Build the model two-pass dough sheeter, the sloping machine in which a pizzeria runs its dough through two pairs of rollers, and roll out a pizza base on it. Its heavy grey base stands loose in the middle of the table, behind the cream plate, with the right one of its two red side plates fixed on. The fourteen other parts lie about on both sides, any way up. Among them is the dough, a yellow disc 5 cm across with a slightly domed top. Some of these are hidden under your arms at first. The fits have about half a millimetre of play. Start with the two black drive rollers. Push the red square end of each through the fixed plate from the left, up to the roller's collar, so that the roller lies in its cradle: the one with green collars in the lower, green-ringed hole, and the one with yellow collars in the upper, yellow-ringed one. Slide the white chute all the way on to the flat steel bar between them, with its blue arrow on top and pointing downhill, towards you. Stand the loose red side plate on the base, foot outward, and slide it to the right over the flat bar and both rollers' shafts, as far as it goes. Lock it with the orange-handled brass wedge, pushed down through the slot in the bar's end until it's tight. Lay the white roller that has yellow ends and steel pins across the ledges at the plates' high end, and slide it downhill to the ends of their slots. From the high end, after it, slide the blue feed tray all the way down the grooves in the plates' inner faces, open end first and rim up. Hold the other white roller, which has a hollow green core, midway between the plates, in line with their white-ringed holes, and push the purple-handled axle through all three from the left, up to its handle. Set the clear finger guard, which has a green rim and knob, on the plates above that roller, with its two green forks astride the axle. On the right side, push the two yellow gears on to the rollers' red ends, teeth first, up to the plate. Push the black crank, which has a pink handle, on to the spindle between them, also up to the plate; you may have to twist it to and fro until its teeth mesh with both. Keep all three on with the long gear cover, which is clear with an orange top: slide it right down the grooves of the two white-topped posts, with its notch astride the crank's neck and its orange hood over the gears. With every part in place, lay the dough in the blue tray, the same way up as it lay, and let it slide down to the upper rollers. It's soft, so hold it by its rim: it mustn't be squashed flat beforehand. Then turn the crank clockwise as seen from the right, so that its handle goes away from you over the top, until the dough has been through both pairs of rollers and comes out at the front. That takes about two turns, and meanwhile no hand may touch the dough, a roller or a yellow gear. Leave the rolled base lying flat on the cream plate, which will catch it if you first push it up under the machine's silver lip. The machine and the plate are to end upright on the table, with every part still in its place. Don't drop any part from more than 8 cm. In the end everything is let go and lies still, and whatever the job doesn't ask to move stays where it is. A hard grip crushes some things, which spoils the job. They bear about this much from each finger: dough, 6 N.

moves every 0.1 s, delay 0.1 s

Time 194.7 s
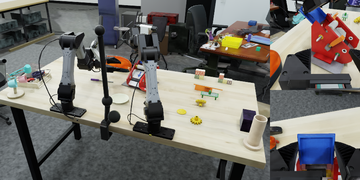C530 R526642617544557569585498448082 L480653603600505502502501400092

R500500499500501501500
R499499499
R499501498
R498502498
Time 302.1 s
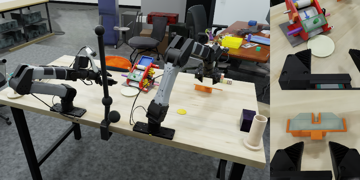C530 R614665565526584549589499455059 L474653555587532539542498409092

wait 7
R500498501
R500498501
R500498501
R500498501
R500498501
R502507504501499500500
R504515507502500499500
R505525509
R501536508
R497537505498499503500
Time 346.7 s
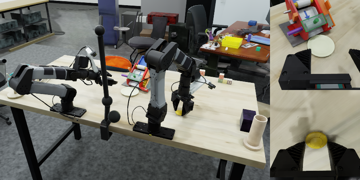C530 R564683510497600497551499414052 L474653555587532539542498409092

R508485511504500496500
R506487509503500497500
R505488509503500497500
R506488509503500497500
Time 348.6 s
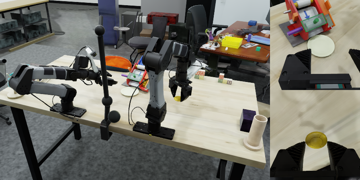C530 R560662523504600501559499419052 L474653555587532539542498409092

R479462552501495489500
R477468555501496488500
R477473558502496488500
R476479561503496487500
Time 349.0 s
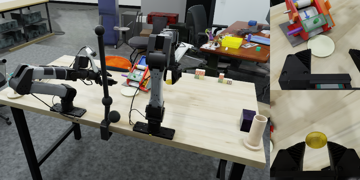C530 R548648542513599508568497427052 L474653555587532539542498409092

R476483563504496487500
R475486564505495488500
R475488564506495488500
R475491565508494489500
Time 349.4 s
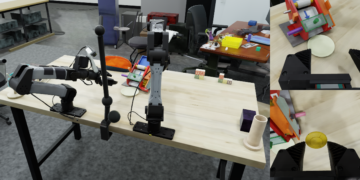C530 R536640565520596519575497434052 L474653555587532539542498409092

R474493566508493489500
R474496567509493490500
R473499567509493490500
R477506561508494491500
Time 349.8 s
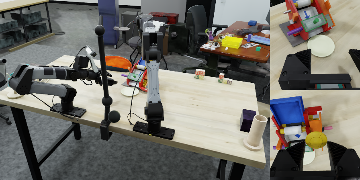C530 R523634588523591535582501442052 L474653555587532539542498409092

R481511556507494492500
R493522542504496493500
R502531531501497493500
R510534519499499494500
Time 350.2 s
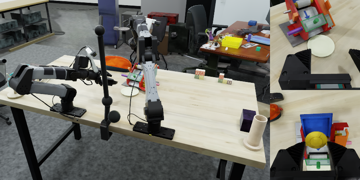C530 R516635604523586546585506447052 L474653555587532539542498409092

R514541509496500494500
R515540502494500494500
R515528499495500495500
R515512499498500495500
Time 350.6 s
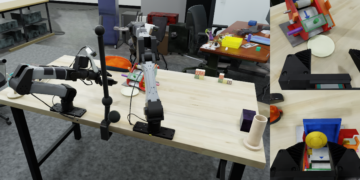C530 R516646606523587544586503449052 L474653555587532539542498409092

R514507499499501496500
R513504498499501496500
R513502498500501496500
R513502499500501496500
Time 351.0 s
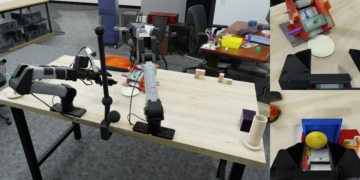C530 R516647606524587543586502449052 L474653555587532539542498409092

R513502498499501496500
R512499499500501497500
R509498499
R504498499
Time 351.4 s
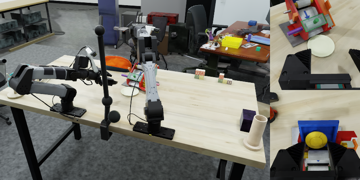C530 R519648606526587543586500448052 L474653555587532539542498409092

hold
hold
hold
hold
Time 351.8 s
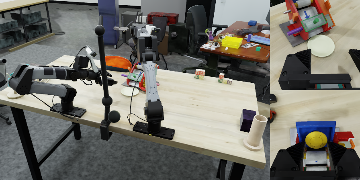C530 R520647606527586543586499448051 L474653555587532539542498409092

hold
R499501500500500500507
R499501500500500500507
R499501500500500500505
hold
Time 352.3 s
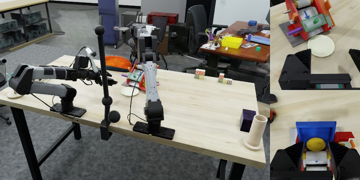C530 R520647606527586543586499448058 L474653555587532539542498409092

hold
hold
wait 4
R500493500499500500500
R499486500
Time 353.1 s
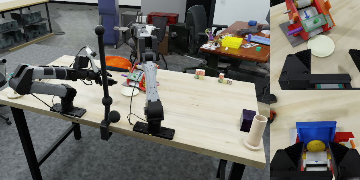C530 R520647605527587542586498448059 L474653555587532539542498409092

R500475500501505504500
R502475501504511509500
R504481495505518516500
R506485490505524522500
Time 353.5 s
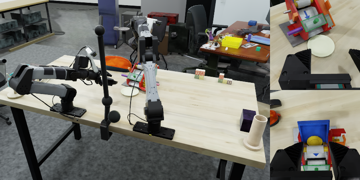C530 R521633603526585546582506442059 L474653555587532539542498409092

R510491482504528527500
R510487478507531530500
R513491468507532532488
R514497461507532532488
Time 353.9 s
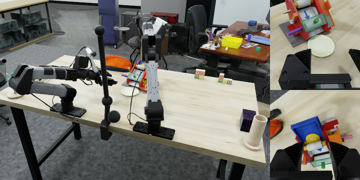C530 R527630596518588544557527422053 L474653555587532539542498409092

R516509456505532533494
R516517454504531533500
R514529457502531534500
R511537460502530534500
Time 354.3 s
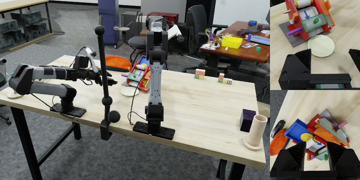C530 R536633580509588548518546413047 L474653555587532539542498409092

R505550468501528534500
R501558474501527533500
R497561481500524531500
R496560484498521529500
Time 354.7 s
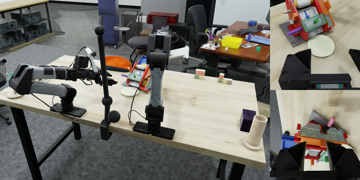C530 R541649571499585552478550417047 L474653555587532539542498409092

R494551491498516524500
R493543496498512520500
R490532503499507514500
R489529506497503510500
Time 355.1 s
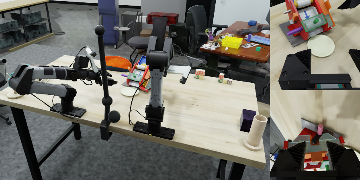C530 R541661570493583555457547423047 L474653555587532539542498409092

R490524504496501508500
R491522501495500507500
R492518499495499506500
R492516500496499505500
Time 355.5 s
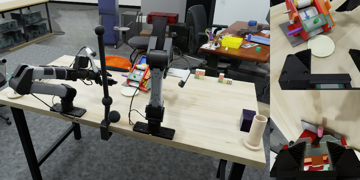C530 R541663571493583555454546424047 L474653555587532539542498409092

R493516500496498505500
R493516499495498505500
R493513499496498504500
R495506499498499503500
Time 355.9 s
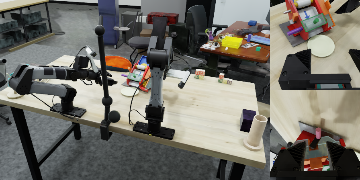C530 R540667571489584553453543422047 L474653555587532539542498409092

R498502500
hold
hold
hold
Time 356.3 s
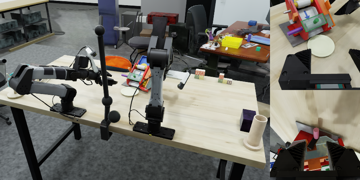C530 R539667571488584552453542422047 L474653555587532539542498409092

hold
hold
R499506504500500500484
R498512508500500500484
R498511507500500500492
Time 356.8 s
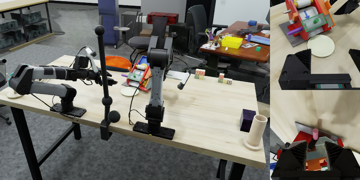C530 R539669572488585552453541422032 L474653555587532539542498409092

R497511507
R497510508
R497511508
R497509504
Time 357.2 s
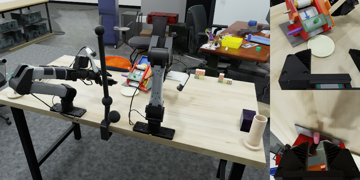C530 R539672574487585552453541422032 L474653555587532539542498409092

R498507504
R498507504
R498509505
R498510504
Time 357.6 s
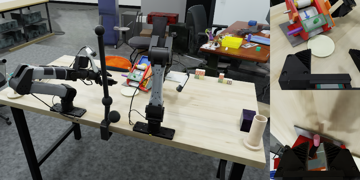C530 R538674575487584552453541422032 L474653555587532539542498409092

R499510504
R499507503
R499505501
R499503500
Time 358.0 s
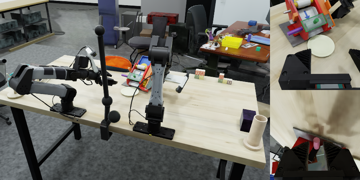C530 R538676576487585552453540422032 L474653555587532539542498409092

R500502500
R500502500
hold
hold
